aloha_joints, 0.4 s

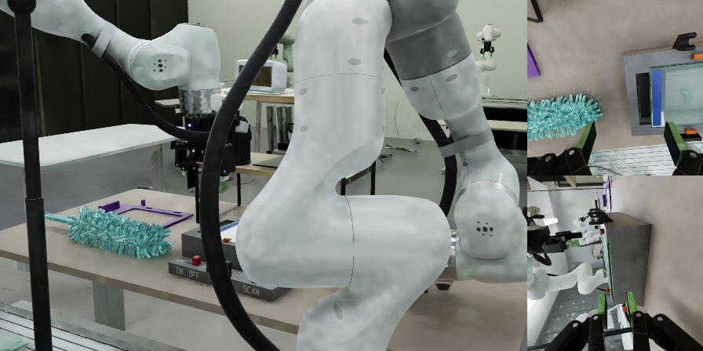R joints 33 16 -52 -148 71 78 -72, 345 -269 74, -6 99 -14, 1 -14 -99, 29. L joints -27 -7 -16 -128 -2 124 -32, 372 51 149, 2 -2 -100, -13 -99 2, 87. Camera -639 -652 458, 85 47 -22, 49 -87 0
[-0.475, -0.128, -0.282, -2.229, -0.031, 2.156, -0.551, 1.00, 0.569, 0.283, -0.899, -2.584, 1.248, 1.362, -1.253, 0.34]

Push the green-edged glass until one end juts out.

[-0.489, -0.073, -0.305, -2.198, -0.009, 2.161, -0.642, 1.00, 0.569, 0.283, -0.899, -2.584, 1.248, 1.362, -1.253, 0.35]
